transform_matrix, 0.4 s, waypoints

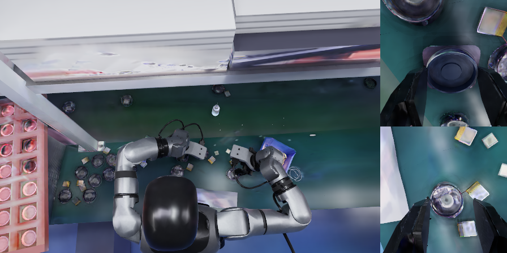R 193 -206 68, 2 48 -88, 91 -38 -19, 42. L 264 -7 26, -3 -1 -100, -94 33 3, 48. Camera 6 -29 1000, 36 -1 -93, -4 -100 0
right matrix: 0.421 0.907 0.017 0.193 0.792 -0.377 0.480 -0.206 0.442 -0.188 -0.877 0.068; gripper: 0.042
left matrix: -0.332 -0.943 -0.033 0.264 -0.943 0.333 -0.013 -0.007 0.023 0.027 -0.999 0.026; gripper: 0.048

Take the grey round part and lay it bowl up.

right matrix: 0.251 0.968 -0.007 0.192 0.948 -0.244 0.205 -0.235 0.197 -0.058 -0.979 0.060; gripper: 0.041
left matrix: -0.309 -0.951 -0.003 0.276 -0.951 0.309 0.011 -0.001 -0.009 0.007 -1.000 0.028; gripper: 0.041
